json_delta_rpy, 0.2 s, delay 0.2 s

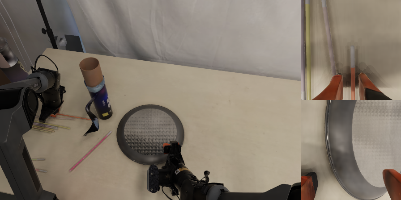R 242 11 40, 60 36 -71, 71 16 68, 80. L 359 486 17, -2 27 -96, 100 -1 -2, 15. Camera -24 16 725, 59 11 -80, 19 -98 0

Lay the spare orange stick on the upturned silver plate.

{"left": {"position": {"x": 0.0, "y": 0.3, "z": -2.1}, "grip": 0.14}}
